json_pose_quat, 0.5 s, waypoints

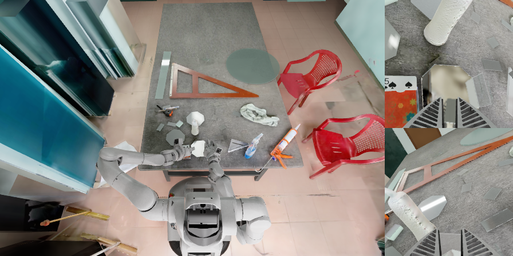R 544 -75 125, 90 6 -43, -15 -90 -42, 27. L 506 47 91, 54 -43 -73, -8 -88 46, 17. Camera -167 25 1407, 54 1 -84, 0 -100 -2
{"right": {"position": [0.544, -0.075, 0.125], "rotation": [0.145, -0.828, 0.178, -0.512], "gripper": 0.027}, "left": {"position": [0.506, 0.047, 0.091], "rotation": [0.240, 0.929, 0.031, 0.280], "gripper": 0.017}}

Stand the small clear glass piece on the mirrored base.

{"right": {"gripper": 0.000}, "left": {"position": [0.491, 0.003, 0.111], "rotation": [0.514, 0.806, 0.029, 0.292], "gripper": 0.016}}
